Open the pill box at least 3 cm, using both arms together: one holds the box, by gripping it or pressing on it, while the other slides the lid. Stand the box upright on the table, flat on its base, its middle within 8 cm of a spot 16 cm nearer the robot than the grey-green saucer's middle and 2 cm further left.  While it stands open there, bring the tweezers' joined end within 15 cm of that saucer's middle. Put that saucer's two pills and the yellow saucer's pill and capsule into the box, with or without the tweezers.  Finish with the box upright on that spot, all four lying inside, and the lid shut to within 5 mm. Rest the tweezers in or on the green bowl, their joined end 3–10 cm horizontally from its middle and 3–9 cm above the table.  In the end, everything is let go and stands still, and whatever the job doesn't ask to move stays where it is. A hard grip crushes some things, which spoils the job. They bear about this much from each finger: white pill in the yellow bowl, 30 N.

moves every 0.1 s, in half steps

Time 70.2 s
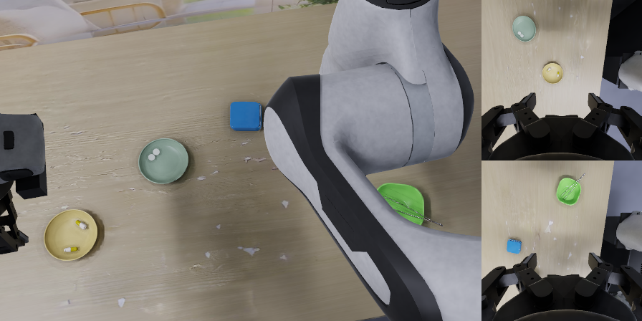C566 R534675325500600499522499402085e560590210 L426673302499600502520502402085e451590184

R491520521499502504491
R485540542498504508491
R477558560498506510494
R473574570496508511500
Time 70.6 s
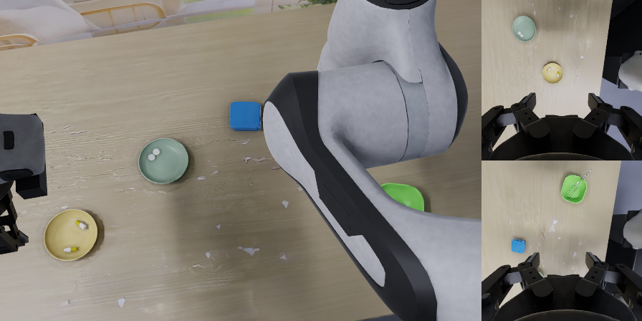C566 R533677328498600501521502402076e560589212 L426673302499600502520502402085e451590184

R470582575493510513500
R467580577493510513500
R467576579493508515500
R464574580493508515500
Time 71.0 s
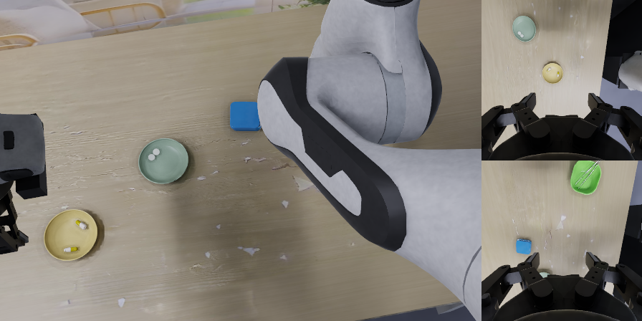C566 R529689339491600501515502401076e556584228 L426673302499600502520502402085e451590184

R464574580495506513500
R466576583495506513500
R466578583495506513500
R466576583495506513500
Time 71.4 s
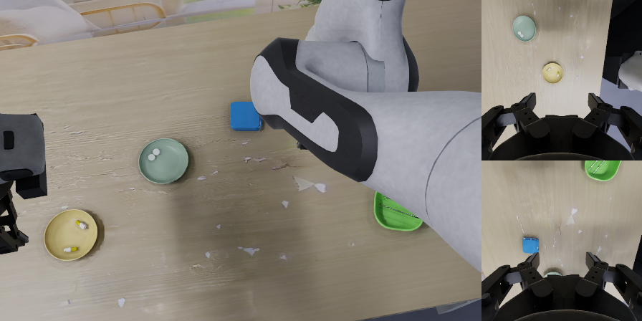C566 R525698349485599500510502401076e553582244 L426673302499600502520502402085e451590184

R467578585495506513500
R467578585495506513500
R467580585497506514500
R467580585497506512500
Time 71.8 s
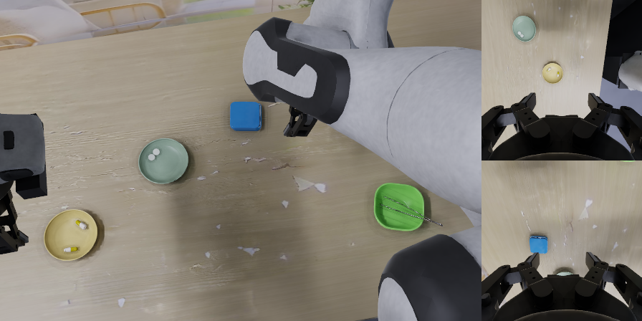C566 R521707359478598500506501400076e549584259 L426673302499600502520502402085e451590184

R467582585497504512500
R467582585497504512500
R470586584497506512500
R471590580497506512500
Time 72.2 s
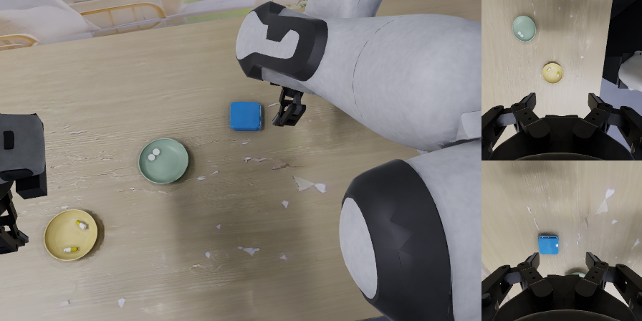C566 R517717369473596500502501400076e545589273 L426673302499600502520502402085e451590184

R472588572497506512500
R478570557498504508500
R483566541500502508500
R490560528501502506500
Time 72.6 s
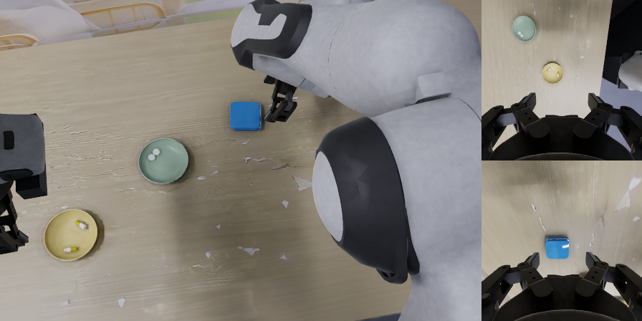C566 R515725375470595500500500400076e542594283 L426673302499600502520502402085e451590184

R493556521501500506500
R495552515
R495546515501500504500
R495540515
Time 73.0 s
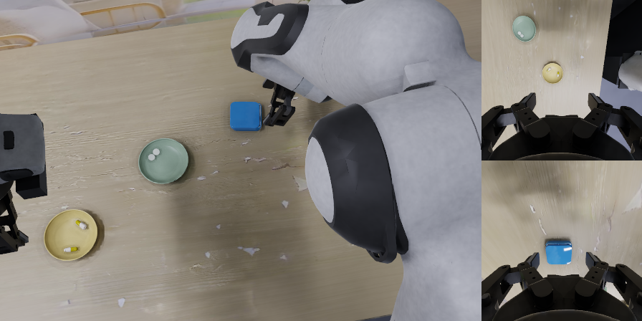C566 R514732376468595500499500400076e542597288 L426673302499600502520502402085e451590184

R495536513
R495534513501502504500
R496532511
R496532511
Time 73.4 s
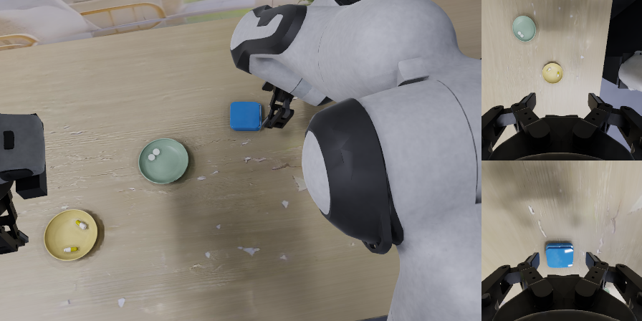C566 R514735377467595500498500400076e541598290 L426673302499600502520502402085e451590184

R496526511
R496522509
R496516509
R496514509
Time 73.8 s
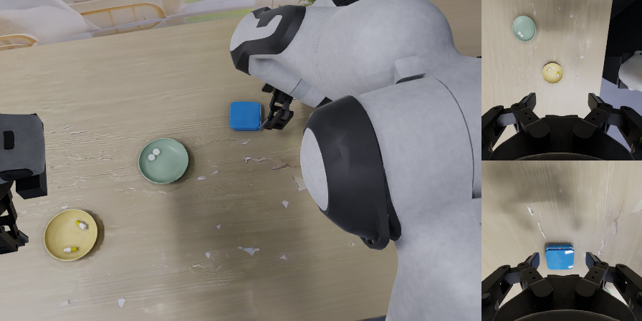C566 R514736377467595500498499400076e541599291 L426673302499600502520502402085e451590184

R498514510
R498514510
R498514508
R499510506
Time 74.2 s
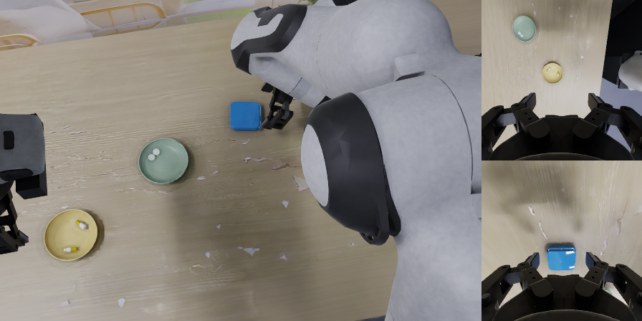C566 R514737378466594500498500400076e541600292 L426673302499600502520502402085e451590184

R499506504
hold
hold
R498496498
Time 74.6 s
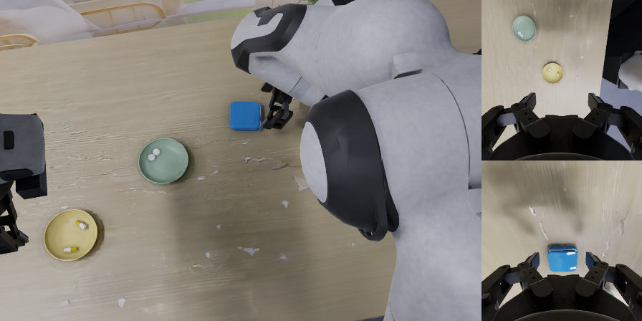C566 R514738378466594501498500400076e541600293 L426673302499600502520502402085e451590184

R500496498
R501496496
R501496496
R501496496
R501496496
R501496496
R501496496
R498508498
R496520499500498502500
R496520499
R494530499
R494534501
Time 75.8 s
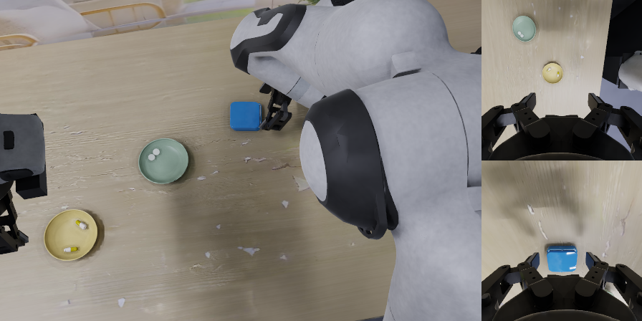C566 R513739378465594500499500400076e541601294 L426673302499600502520502402085e451590184

R492536500
R491534502
R493530505
R494528507
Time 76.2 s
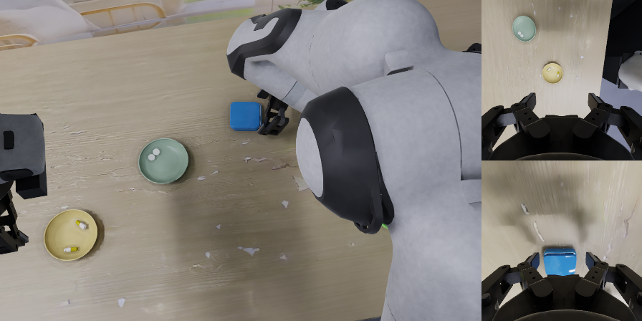C566 R512743377465594500499500400076e540602295 L426673302499600502520502402085e451590184

R494528509
R494526511
R494522511
R496518511
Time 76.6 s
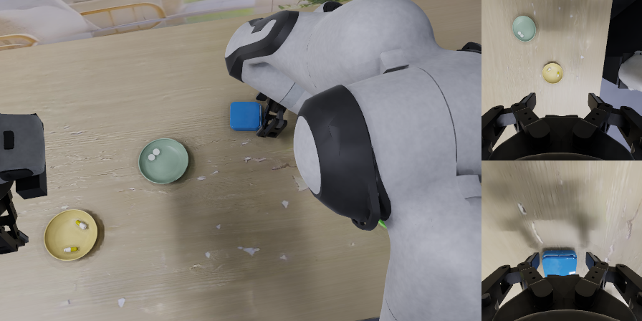C566 R511745377466594500499500400076e540603296 L426673302499600502520502402085e451590184

R498514510
R498512510
R498512508
R499510506
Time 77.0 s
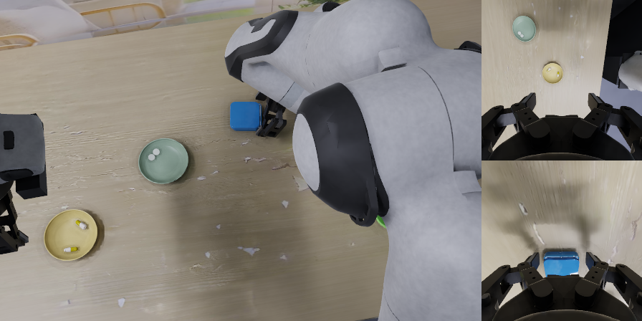C566 R511746378465594500499500400076e540604297 L426673302499600502520502402085e451590184

R499506504
hold
hold
hold
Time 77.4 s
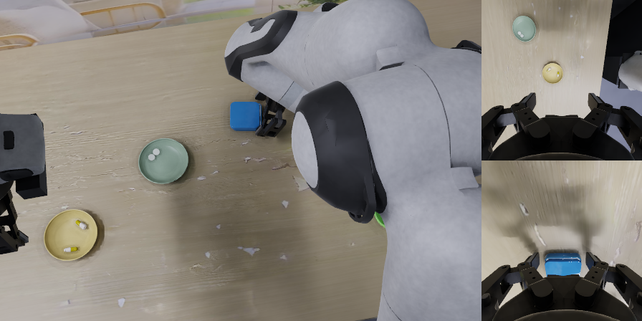C566 R511747379465594500499500400076e540605298 L426673302499600502520502402085e451590184

R500496498
R500496498
R500498498
R500498498
R500498498
R500498498
R500498498
R500498498500500498460
R500498498500500498460
R501498496500500500460
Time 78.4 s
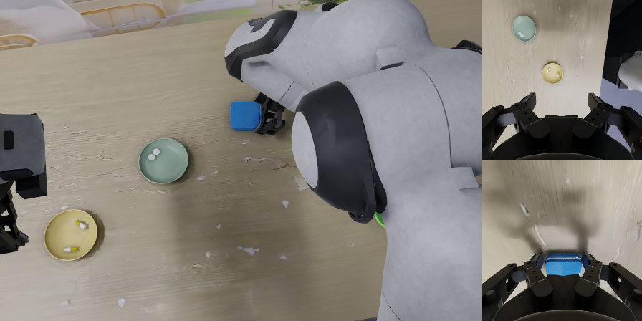C566 R511747379465594500499500400061e540605298 L426673302499600502520502402085e451590184

R501498496500500500460
R501498496500500500460
R501498496500500500460
R501498496500500500460
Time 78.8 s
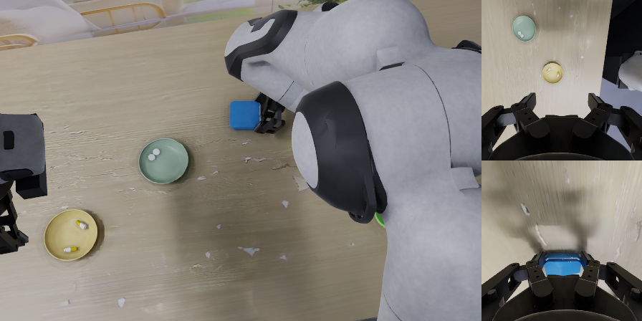C566 R511747379465594500499500400059e540605298 L426673302499600502520502402085e451590184

R501498496
R501498496
R501498496
hold
R499468496 L508516502501500494460
R497438493500498500490 L518532502503500486460
R495412493 L526550504504500480460
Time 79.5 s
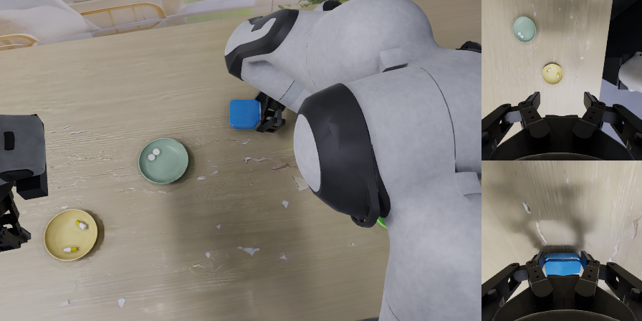C566 R511743379465594501500501400059e540603296 L427675302501600502521502402066e451590185

R496420489 L523548505504500480460
R488436461495496497490 L525554505505502478460
R479456434493494496490 L527556506505502477468
R470468412493492496490 L533560507506502473478
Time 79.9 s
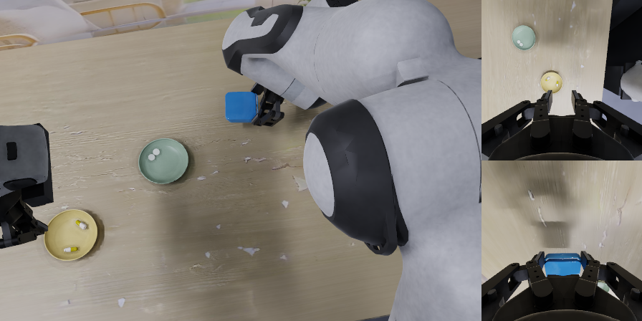C566 R508734375464593502502503400059e541597289 L430681302510599504521502402028e449590186

R475478427493494496490 L525548505505502478487
R471484424495496497490 L525550505505502478500
R468488421497496497490 L527550508505502478500
R464494412497496497490 L531556509505500477500
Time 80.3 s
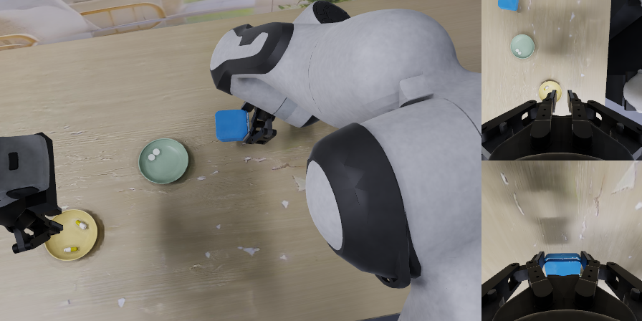C566 R504732364465594498507501400059e541594283 L434687303519598505521501402019e446589188

R468494430 L525548507504500480500
R466494429498498498490 L525552507505502478500
R465492427500498498490 L525554507505502478500
R458494419500498498490 L529558508507502475500
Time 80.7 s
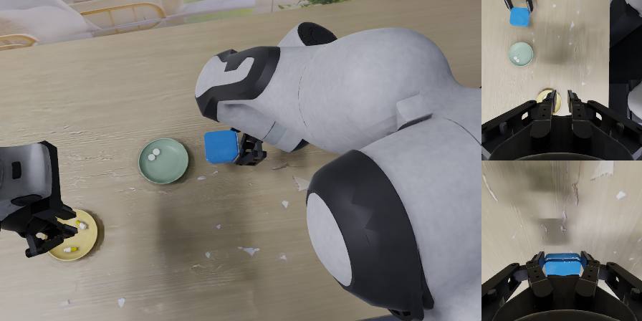C566 R499732355465594496510500401059e540591278 L437693303527596507521501402019e444587191

R465494433 L523550505504500480500
R464492431500498498490 L523552505504500480500
R462492428500498500490 L525552505504500480500
R458492419500496500490 L527558508507500477500
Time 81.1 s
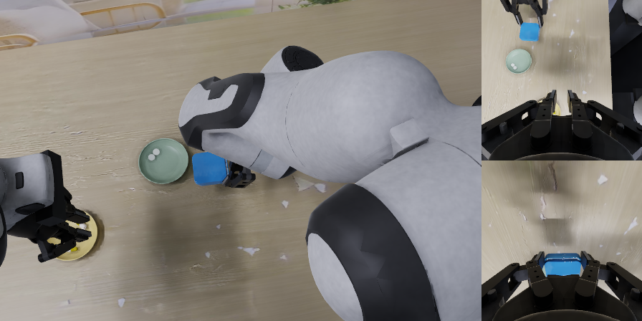C566 R494732342466594495513500401059e539589272 L441700304538592509522501402019e440586196

R465492435 L522550505504500480500
R463492433500496500490 L522552505504500480500
R462492430500496500490 L521554507504500480500
R458494421500496500490 L525558507507500479500
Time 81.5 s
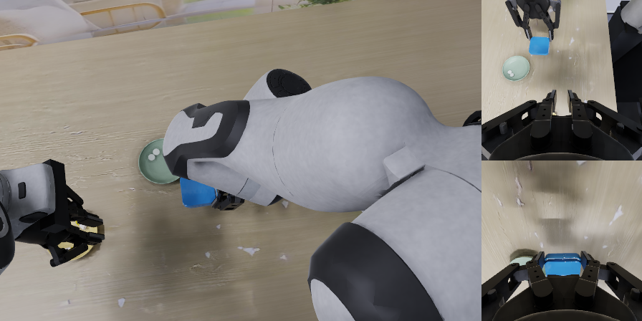C566 R488732331466594494516499401059e538587267 L444706304547587511522500402019e437584202

R463494435 L519552506503500484500
R461496432502496500490 L520554504503500484500
R460498430502496500490 L521556507504500482500
R456500421502494500490 L523558507504500480500
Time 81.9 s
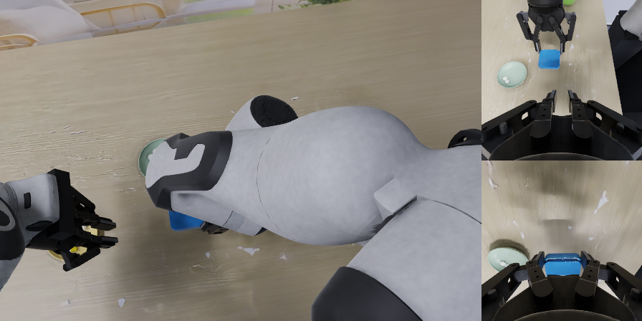C566 R484733322466594493518499402059e538586263 L448712305554583512522500402019e435583209

R462498437 L515550505503502486500
R469526452 L516552510503502486500
R478552471 L521552515506500483500
R480576477 L529556516507500479500
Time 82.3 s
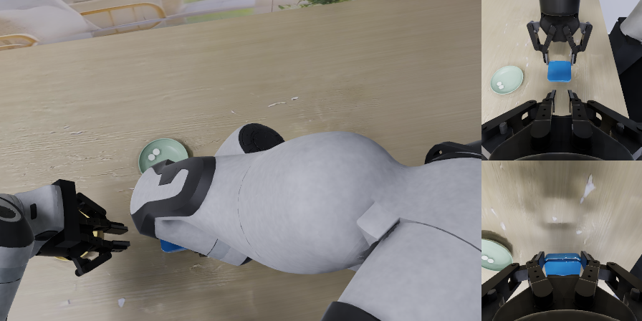C566 R480735313466594494520501402059e535586261 L452719305563576515523501403019e434583220

R483576486 L539562517503502484500
R480566496 L545562518501502488500
R476550507 L545558518500504492500
R473532513 L534542515499504496500
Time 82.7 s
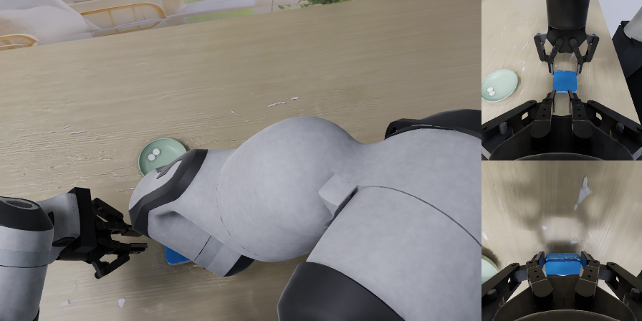C566 R482743310467594494520501402059e531589267 L458726306567573516523500403019e437584232

R472522515 L528536514
R473518513 L528530514
R473516511 L528526514
R476514509 L527524510
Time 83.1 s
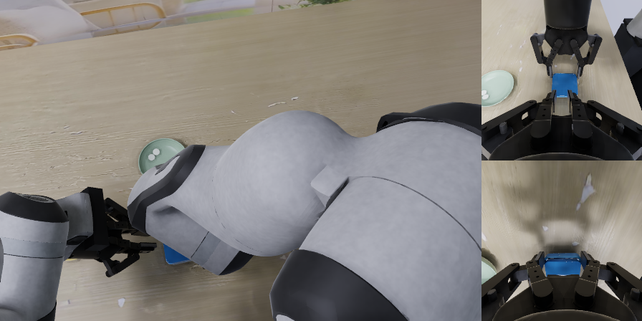C566 R481744310467594494521501402059e530590269 L461729308567573515522500402019e440585238

R476514509 L525524509
R478514509 L523522509
R478514509 L523522509
R478516509 L521522509
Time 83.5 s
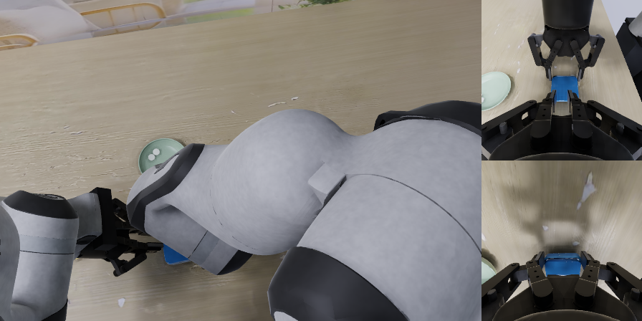C566 R480745310467594494521501402059e530590270 L464732308567573515522500402019e442585242

R479514510 L519520506
R484512507 L513516505
R489508504 L511512504
R493506503 L509508506
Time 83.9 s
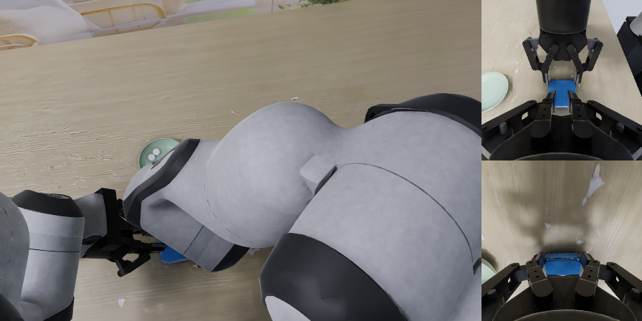C566 R479746311467594493520500402059e529591272 L465733308567573515522500402019e443586243

R496502501 L507506506
R496502501 L507506506
L507506504
L507506504
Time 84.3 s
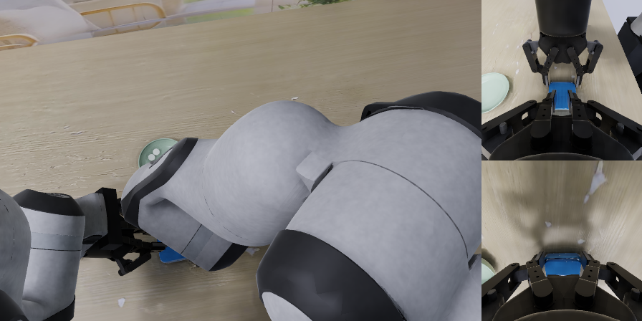C566 R478747311466594493521500402059e528592273 L465733309567573515522500402019e443586244

L506506501
L502504500
hold
hold
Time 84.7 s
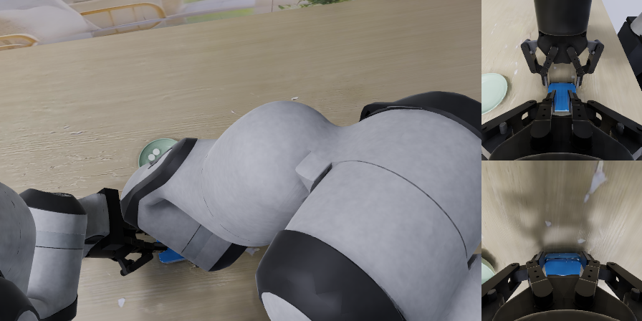C566 R478747311466594493521500402059e528592273 L466734309567572515521500402019e444587246

hold
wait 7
L512512503
L523528507
L522536505
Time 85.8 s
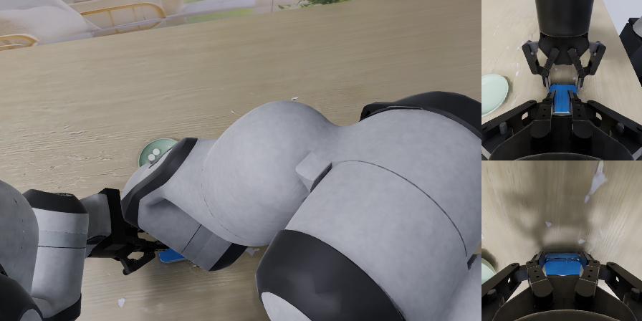C566 R478747312467594493520500402059e528592273 L467735310568571516523501403019e444587247

L516542501
L508542502
L503538503
L502536502
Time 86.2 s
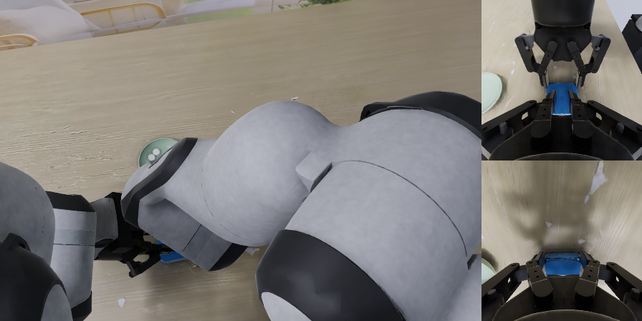C566 R478747312467594493520500402059e528592273 L469739310568572516522501403019e447589251

L502534502
L502528502
L502522500
L488522497
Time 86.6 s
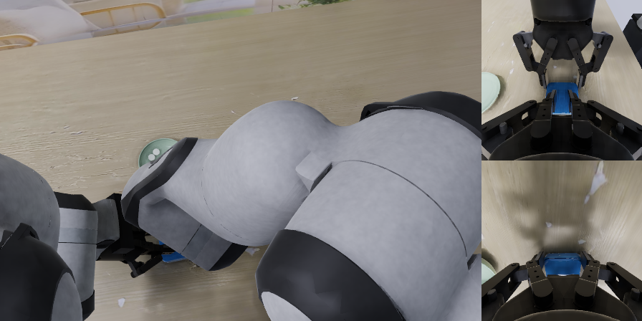C566 R478747312467594493520500402059e528592273 L469740310569571516522501402019e447590253

L478520495
L469520493
L459520491
L451518490
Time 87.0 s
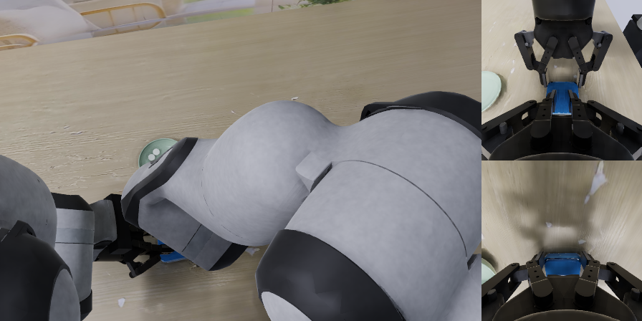C566 R478747312467594493520500402059e528592273 L468740310569570517523501403019e447590254

L446518486497504505500
L446516486497504505500
L448516487497504505500
L454516486497504505500
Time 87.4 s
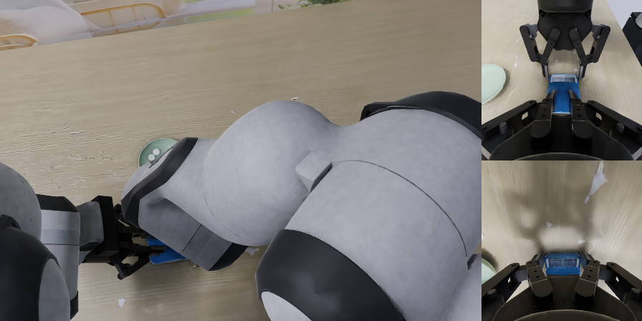C566 R478747312467594493520500402059e528592273 L463740309569570517523501403020e445590254

L460516487497504505500
L462514486497504505500
L462514486495504505500
L466514487495504505500
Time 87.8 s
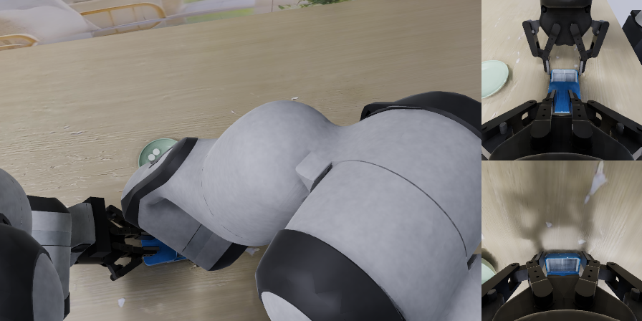C566 R478747312467594493520500402059e528592273 L460740309569570517523501403020e444590254

L472514488495504505500
L478514487495504505500
L482514488495506505500
L482514488495506505500
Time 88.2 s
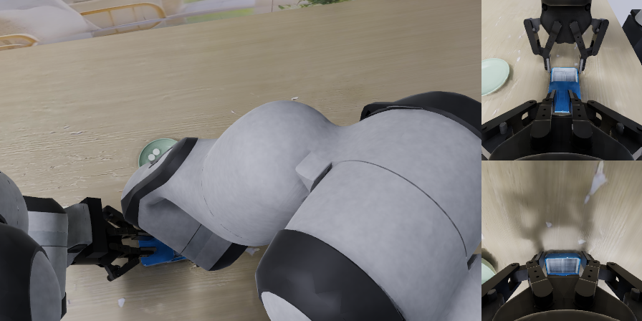C566 R478747312467594493520500402059e528592273 L459740309569570517523501403020e444590254

L482514488495504505500
L482514490495504503500
L486514491
L487514493
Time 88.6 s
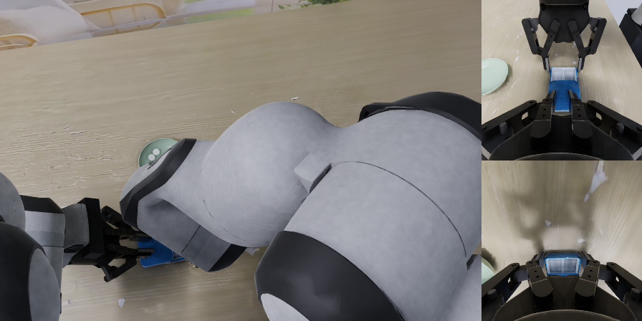C566 R478747311467594493521500402059e528592272 L458740308569570516521501402020e443590254

R504500501 L489514494
R504498501 L489512494
R504498501 L491512494
R504498501 L491512494
R504498501 L491512494
R504498501 L491512494
R504500501 L491512494
R504500501 L491512494
R504500501 L491512494
R504500501 L491512494
R504500501 L495486497
R504500501 L500460500
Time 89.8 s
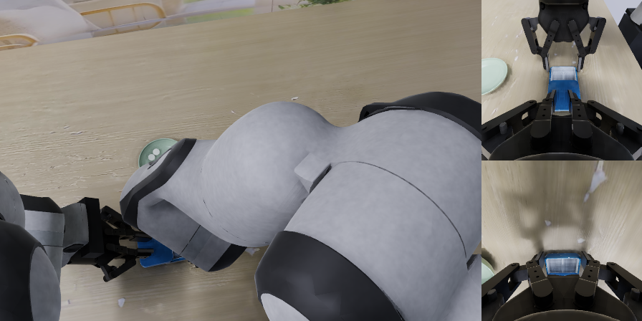C566 R478747311466594493521500402059e528592272 L458740308569571514520500402020e443590254

R504498501500500500519 L500444500
R502498500500498500519 L505430505
R496498499500498500519 L511420506504496501500
R490496500500496500513 L514418501504494501500
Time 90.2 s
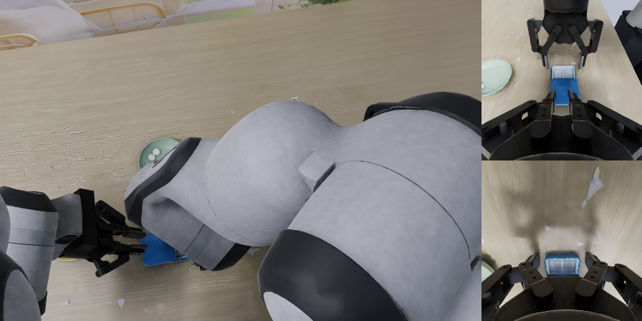C566 R479747311467594493520500402076e529591272 L456735308568573512519498402020e441588248

R498468502 L513426499503494505500
R507438504 L511432496503494507500
R517414506 L509438496502496509500
R520424502 L513450497503496507500
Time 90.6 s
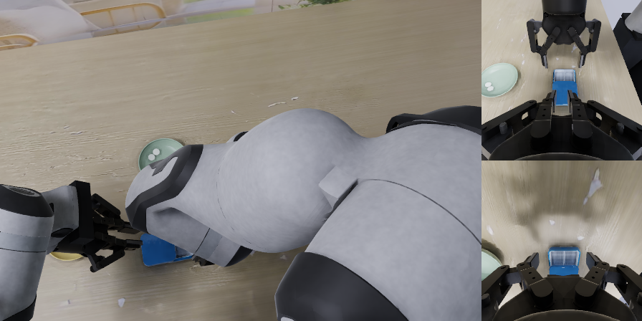C566 R479740313467594492522500402078e532589267 L455729309565575512520498402020e439585239

R541428501500504500500 L509456498503496507500
R560434497500506498500 L502462498502496509500
R574438499499508496500 L498462498500498510500
R588450500499514494500 L494464501500496510500
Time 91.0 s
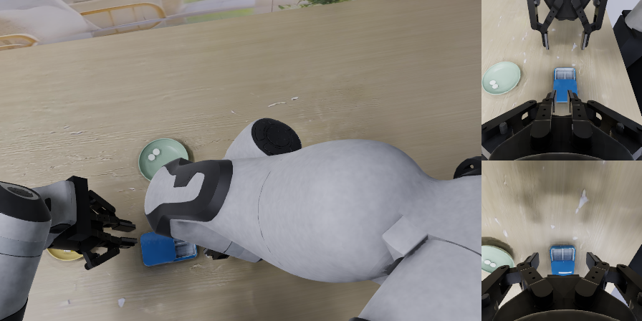C566 R487731313468594493519499402078e540584255 L452726309561578511520498402020e438584234

R596464500497520493500 L491466502502496511500
R600476499498522491500 L489470504502496511500
R574486498499516494500 L496474501503496507500
R574488499499518494500 L496478501503496507500
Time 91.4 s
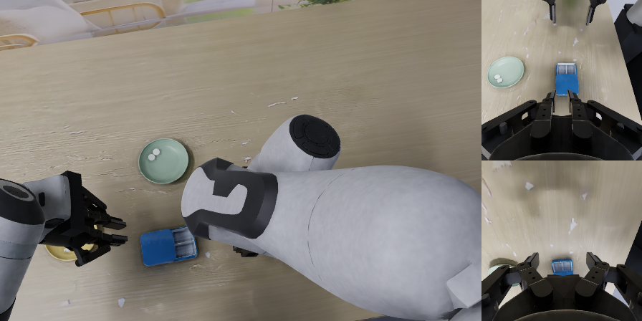C566 R500728313471595495510498400078e546583247 L449724309558581510520498402020e437583231

R575490502498518491500 L493480503502496509500
R587490502498522491500 L489480504502496511500
R569490504499516494500 L497478505502498509500
R571488503499518494500 L496478507502498509500
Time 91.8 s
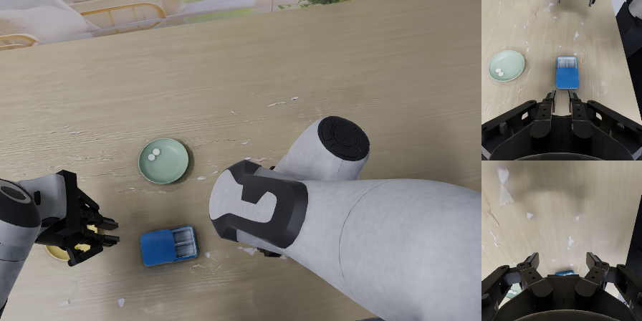C566 R512728314474597497500497400078e548582242 L445725309554584509520498402020e436583230

R575488504500520492500 L494478509502496509500
R587488504498522491500 L489478512502496511500
R569488504499516494500 L494478511505496507500
R572488505499518494460 L493478513504496509500
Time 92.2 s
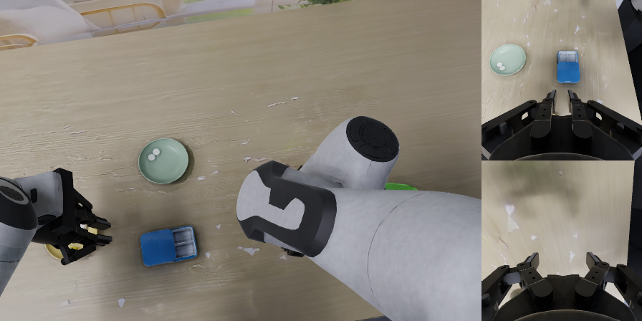C566 R523727314478597498491496401076e550583237 L442725309550586508520498402020e436583230

R576488506500520492460 L491478512504496509500
R589488507498522491460 L489480514502496511500
R568490506499516494460 L495478513503498507500
R570488507499518494469e485504474 L493478515504498509500
